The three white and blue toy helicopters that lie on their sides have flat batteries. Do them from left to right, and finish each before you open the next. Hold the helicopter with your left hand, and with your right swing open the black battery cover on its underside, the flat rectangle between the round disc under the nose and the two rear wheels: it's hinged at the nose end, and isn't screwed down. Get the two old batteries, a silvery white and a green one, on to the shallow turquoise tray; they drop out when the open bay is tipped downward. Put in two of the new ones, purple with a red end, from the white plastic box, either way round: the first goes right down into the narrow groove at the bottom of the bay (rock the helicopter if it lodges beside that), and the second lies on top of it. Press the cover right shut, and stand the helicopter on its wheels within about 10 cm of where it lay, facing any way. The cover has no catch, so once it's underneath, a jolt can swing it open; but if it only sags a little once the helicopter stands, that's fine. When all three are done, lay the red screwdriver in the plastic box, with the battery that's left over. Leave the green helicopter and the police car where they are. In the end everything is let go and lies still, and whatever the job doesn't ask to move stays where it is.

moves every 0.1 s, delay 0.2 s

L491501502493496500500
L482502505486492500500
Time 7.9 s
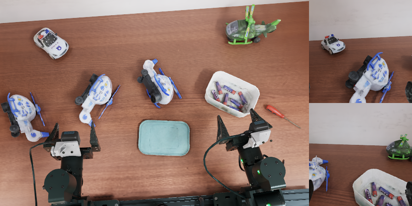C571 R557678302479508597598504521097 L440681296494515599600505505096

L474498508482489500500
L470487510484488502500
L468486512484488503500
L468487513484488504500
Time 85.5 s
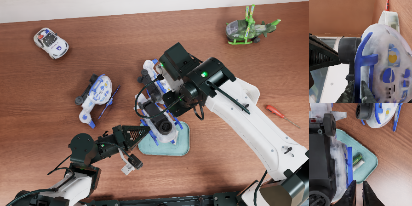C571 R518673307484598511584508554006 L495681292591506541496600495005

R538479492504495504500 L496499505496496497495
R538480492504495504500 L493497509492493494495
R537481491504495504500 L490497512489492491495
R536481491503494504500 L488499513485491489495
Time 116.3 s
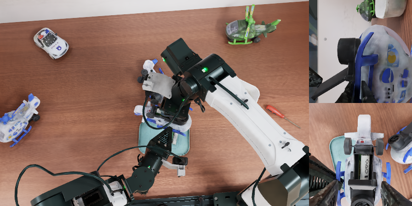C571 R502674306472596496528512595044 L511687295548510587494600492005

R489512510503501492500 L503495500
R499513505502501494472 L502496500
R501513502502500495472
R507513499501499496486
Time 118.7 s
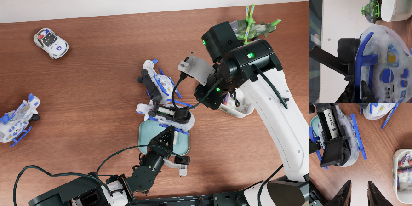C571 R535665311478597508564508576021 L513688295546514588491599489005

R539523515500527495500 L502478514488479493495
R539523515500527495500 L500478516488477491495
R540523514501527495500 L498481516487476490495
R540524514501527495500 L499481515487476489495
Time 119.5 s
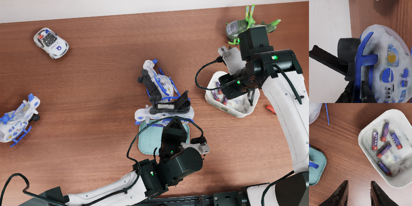C571 R555678322487597520594506533022 L515682302514544589499589455005

R529522506498520495500 L501494508493482489495
R532525510499522496500 L498495507490480492495
R528523506498518496500 L500496508488478491495
R518520500495511496500 L503497508488477487495
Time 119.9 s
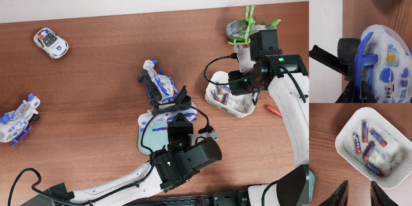C571 R564682326492596526599505511022 L517680303502556583512582445005

R509515498496504496500 L503502504488477486495
R507513499496502496500 L503507502487477486495
R507512499496502495500 L503513499487478486495
R507512499497501495500 L502516497486478486495
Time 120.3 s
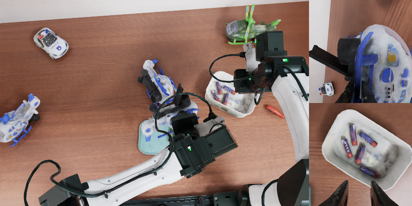C571 R566684326494597525600505503022 L518679304492568573532571437005

R506510499497501496500 L501519494486479487495
R503506499 L500521493486479487495
R501503500 L500523492486480486495
L498524491485481486495
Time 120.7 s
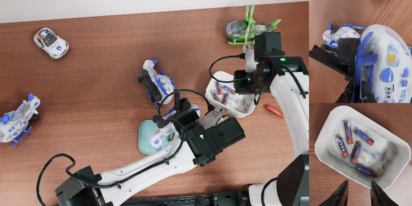C571 R568687326498597522600501502022 L520683301490580558557553437005

L496523491485481486495
L495523490485482487495
L493523490485482487495
L491523490485483486495
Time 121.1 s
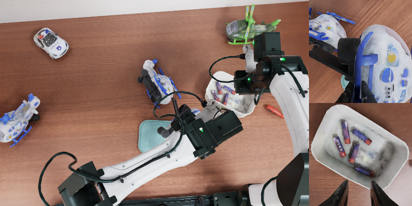C571 R568687326499598522600501502022 L521687300495588547574535442005

L487522492485484485495
L484517492485485484495
L483509494486485483495
L484506495487486481495
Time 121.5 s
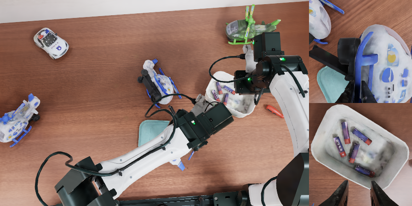C571 R568687326499598522600501502022 L520694299506594535588511455005

L484508495487487481495
L483509493487489480495
L484510491487490480495
L485509490488491479495
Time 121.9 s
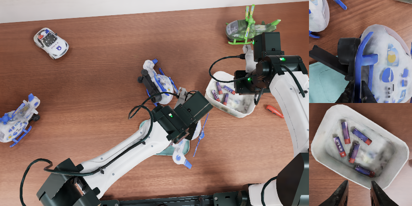C571 R568687326499598522600501501022 L516694302522593530594488468005

L486508488488492478495
L487508487488493478495
L491507486489496484495
L493506485490498485495
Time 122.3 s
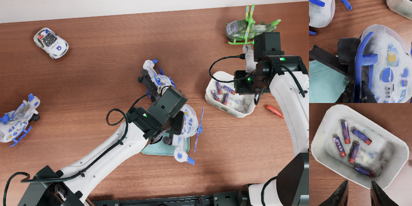C571 R568687326499598522600501501022 L511695303540587528591465480005

L494506486491499483495
L492505487492498484495
L492505486492499482495
L493504485492500481495
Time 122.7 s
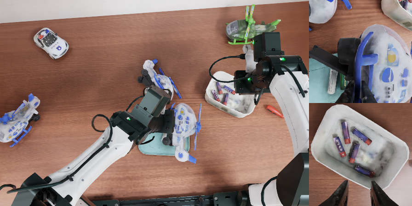C571 R568687326499598522600501501022 L510696303551581528586452484005

L494505485491501483495
L497505484491503489495
L500505484492504493495
L501504485494504496495
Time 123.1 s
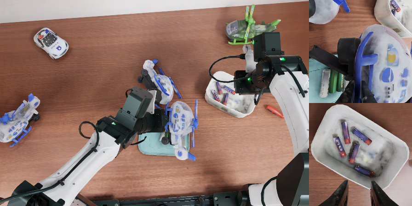C571 R568687326499598522600501501022 L508695303562573528578438488005

L500505487495503497495
L499505488496502498495
L498506488496502498495
L499504491496502498495
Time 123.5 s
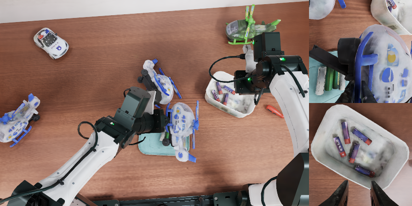C571 R568687326499598522600501501022 L508696301565572525576436488005

L499502495497501499495
L500501497
L500501498
L499502498
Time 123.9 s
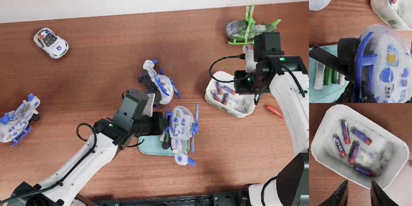C571 R568687326499598522600501501022 L508696300566571523575434489005

L499502499
hold
hold
R499510500500507502506 L499494497508504501495
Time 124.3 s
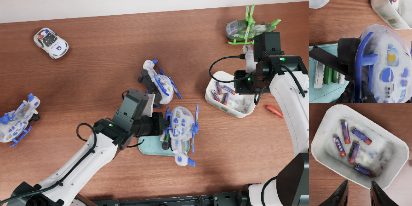C571 R568687326499598522600501501022 L508696300566572522575435489005

R499520499499513504506 L499487494515507502495
R498528497498518505500 L499481493522510503495
R497531497498520505500 L499479497526512504495
R496532498498520505500 L499482497527513506495
R495532499498518505500 L498485498528512507495
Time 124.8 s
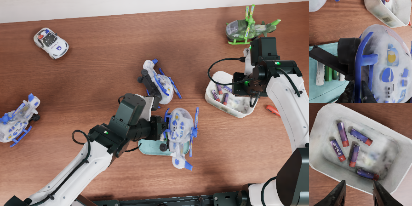C571 R568696326499598522599504487028 L507691297568568528573437475005

R494532500498515504500 L497486500528512508495
R494533501499512503500 L496486501528512508495
R494533503499508502500 L496487503529512509495
R494532503498504502500 L496488503529512509495
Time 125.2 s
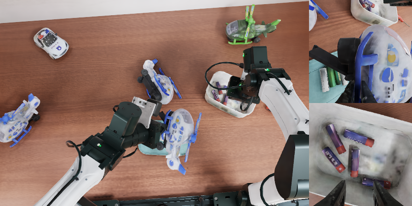C571 R567709327499598522595508470028 L506685296569561538571451449005

R495521502 L497489504529512509495
R496509500 L497490505529511509495
R496500501 L497490505529510510495
R496498502 L496491506529510510495
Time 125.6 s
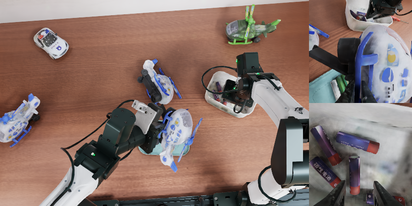C571 R567716327499598519594508467028 L505682296571555544566468432005

R497498502 L496490506529509510495
R497498502 L497490506529509510495
R498498502 L497490505529509510495
R498498502 L497490506529508509495
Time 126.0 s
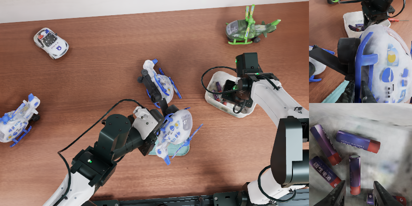C571 R566716327498598519594508467028 L504678296574545550558495419005

R499499501 L497491505529507509495
R499499501 L497491504528507509495
L498492502528507509495
L498491502529508508495
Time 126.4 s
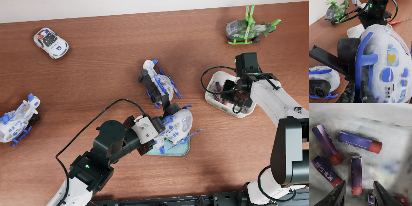C571 R566716327498598520594508467028 L504675297576535555551521416005

L498492501528508508495
L497493500528508509495
L497495499528508509495
L497495498529508509495
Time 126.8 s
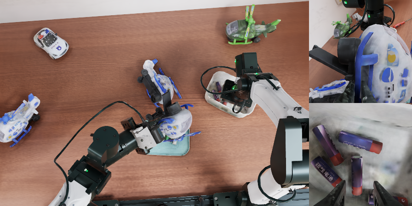C571 R566716327498598520594508467028 L503672297579523556543545422005

L497499498528507510495
L496502498527507510495
L495507499526507511495
L495511499526507513495
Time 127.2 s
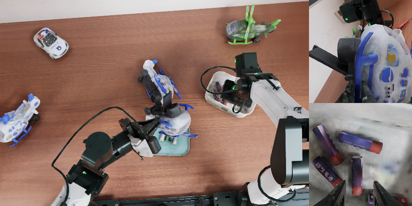C571 R566716327498598520594508467028 L502670296582512555534568435005

L495514499526507514495
L494514498526507514495
L493516498526507514495
L493518497526507514495
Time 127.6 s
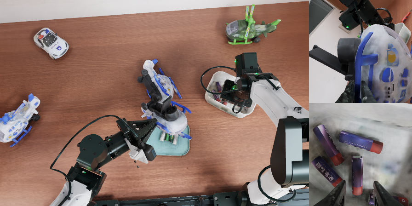C571 R566716327498598520594508467028 L499673296585507553523584450005

L494518497524506514495
L495517496521505513495
L496513497519504511495
L497509499514503508495
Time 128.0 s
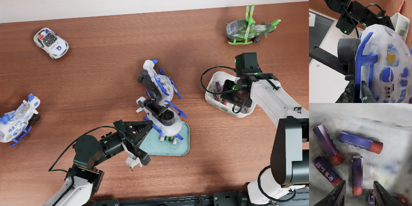C571 R566716327498598520594508467028 L497677294588505548509596472005

L497509499512502507495
L496509499512502507495
L496510499513501507495
L496511499513501507495
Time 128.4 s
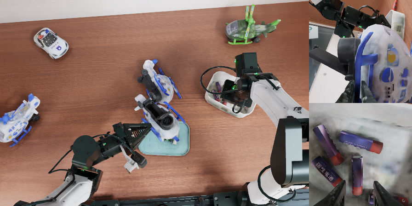C571 R566716327498598520594508467028 L496679293589505545503599484005

L497509500510501506495
L497507501506500505495
L498504502505499503495
L499503503503498502495
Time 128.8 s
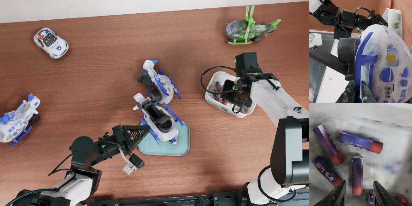C571 R566716327498598520594508467028 L495681293590505543499600492005

L499503503502498501495
L499503503
L499503503
L499502503
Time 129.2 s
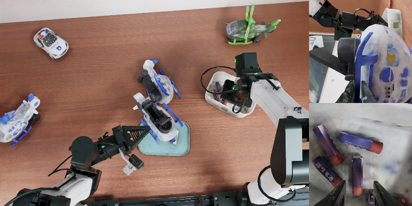C571 R566716327498598520594508467028 L495681293590504543498600494005

L499501503
L499500502
hold
hold
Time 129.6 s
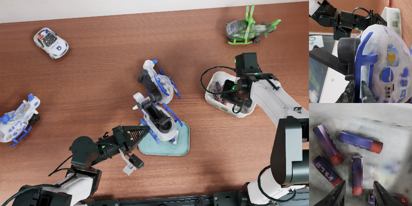C571 R566716327498598520594508467028 L495682293589505544498600494005

hold
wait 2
R499506502500498500500
R498513504500496500500
R497517503500495500500
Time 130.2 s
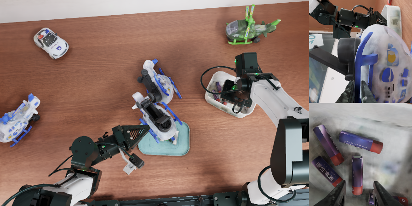C571 R566715328498598522594509468028 L495682293589505545498600494005

R497521499497495499500
R498524496495496499500
R500523496495497499500
R501519496496498499495
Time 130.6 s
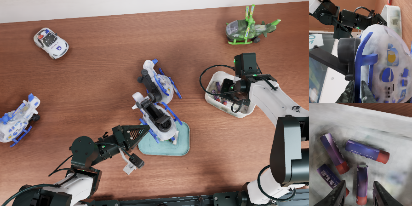C571 R565718330497597524595510470028 L495682293589505545498600494005

R501515496496498499495
R501513496496498500492
R501512496496498500493
R501512496496498499495
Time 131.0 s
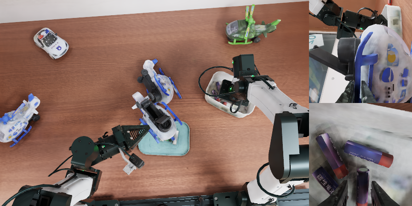C571 R565719330497597524595510471021 L495681293589505545498600495005

R501512496496499499500
R501509497497499499500
R501505498
hold
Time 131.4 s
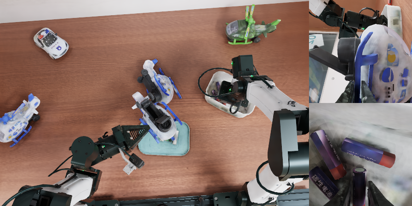C571 R565722329497598521595509471017 L495681293589505545498600495005

hold
hold
R501500500500500500495
R501500500500500500495
